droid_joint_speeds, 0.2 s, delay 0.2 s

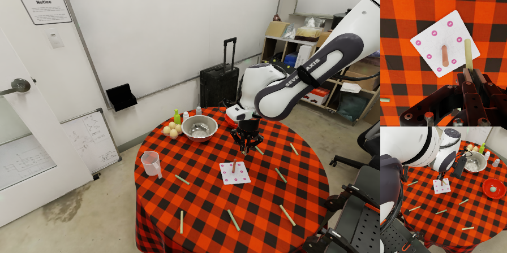R joints -34 32 31 -122 -17 143 -98, 549 2 151, -9 8 -99, -95 -30 6, 8. Camera 304 512 709, 59 -52 -62, -69 -73 -4

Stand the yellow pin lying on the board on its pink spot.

[-0.17, 0.63, 0.10, 0.86, 0.26, -0.75, -0.52, 1.00]
